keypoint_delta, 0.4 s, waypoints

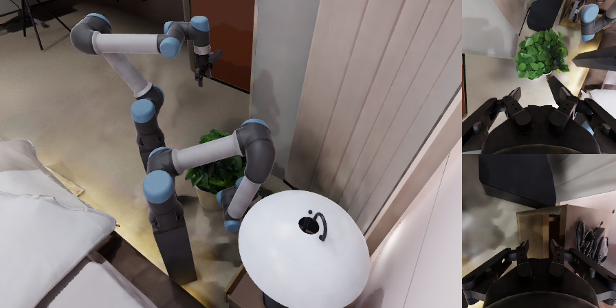R 190 1351 797, 45 83 -33, 67 -56 -49, 50. L -129 798 1285, 1 100 -1, -39 -1 -92, 85. Camera 1660, 0 72 70, 100 0 0

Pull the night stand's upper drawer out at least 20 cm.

R494504503503498498497503503 L500500500
